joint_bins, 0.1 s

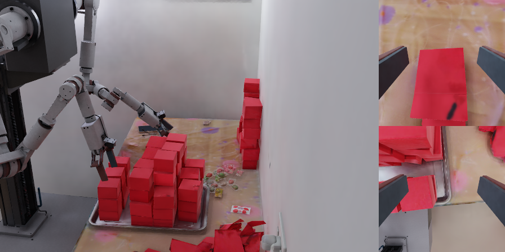R joints 113 -72 -81 -117 21 127 2, 389 -407 208, 25 1 -97, -3 -100 -2, 78. L joints -85 -102 149 -93 57 94 -68, 473 156 95, 63 34 -70, 35 -93 -14, 77. Camera 886 -1699 990, -17 90 -41, 98 18 0

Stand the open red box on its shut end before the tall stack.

128 128 128 128 128 128 128 255 130 131 129 125 128 126 129 254
